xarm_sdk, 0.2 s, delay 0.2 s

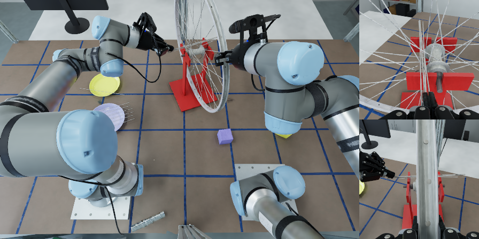R 358 -116 491, 72 26 -64, 35 -94 0, 24. L 541 68 353, 30 -77 -57, -93 -36 0, 4. Camera -114 24 942, 46 0 -89, 0 -100 0
right.set_servo_cartesian([357.9, -115.6, 491.2, 179.7, -50.0, 20.5])
right.set_gripper_position(236)
left.set_servo_cartesian([540.6, 67.8, 353.1, -179.8, -55.3, -69.2])
left.set_gripper_position(39)

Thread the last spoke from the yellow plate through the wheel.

right.set_servo_cartesian([357.7, -115.5, 491.0, 179.8, -50.0, 20.6])
right.set_gripper_position(2)
left.set_servo_cartesian([540.0, 68.1, 377.1, -179.9, -55.4, -68.7])
left.set_gripper_position(185)
